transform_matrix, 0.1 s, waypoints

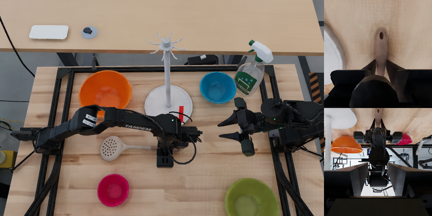R -3 -186 209, -1 87 -49, -100 -1 0, 33. L -6 13 17, 0 7 -100, -100 1 0, 22. Camera -298 3 1022, 42 1 -91, -1 -100 -2
right matrix: 0.003 -1.000 -0.011 -0.003 -0.486 -0.011 0.874 -0.186 -0.874 0.003 -0.486 0.209; gripper: 0.033
left matrix: -0.010 -1.000 -0.001 -0.006 -0.997 0.010 0.071 0.013 -0.071 0.002 -0.997 0.017; gripper: 0.022

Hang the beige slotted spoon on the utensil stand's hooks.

right matrix: 0.001 -1.000 -0.009 -0.002 -0.485 -0.008 0.875 -0.186 -0.875 0.003 -0.485 0.208; gripper: 0.034
left matrix: -0.011 -1.000 -0.001 -0.006 -0.998 0.011 0.069 0.013 -0.069 0.002 -0.998 0.023; gripper: 0.000
